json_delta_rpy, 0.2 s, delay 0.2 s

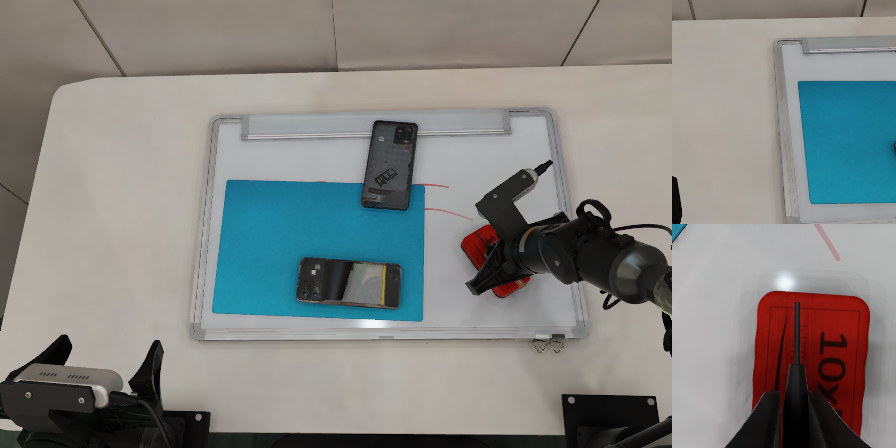R 272 -177 65, 27 16 -95, 60 -80 3, 11. L 97 291 260, 86 -5 -50, -4 -100 4, 100. Camera 2 12 874, 37 5 -93, 2 -100 -5

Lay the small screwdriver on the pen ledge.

{"right": {"position": {"x": -2.2, "y": 12.2, "z": 0.5}, "rotation": {"roll": -6.0, "pitch": -0.3, "yaw": 9.4}, "grip": 0.00}}
